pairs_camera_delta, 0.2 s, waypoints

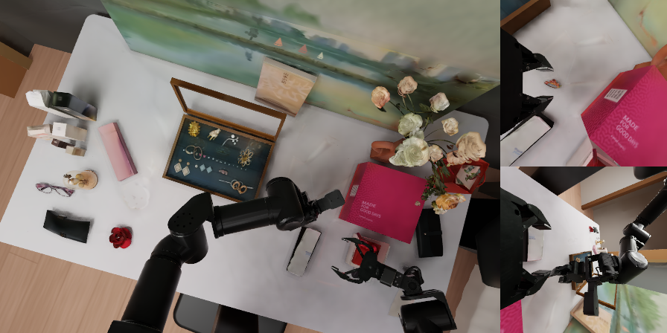R 268 267 975, -86 -30 42, 39 -91 13, 85. L 201 129 1093, 29 -6 96, 42 91 -7, 54. Camera 1171, 0 -7 -100

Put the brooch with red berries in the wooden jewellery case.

R: position x=+0 y=+0 z=+0 grip=+1 | L: position x=+4 y=-1 z=+23 rotation rx=+0.0 ry=+0.0 rz=-0.1 grip=-1
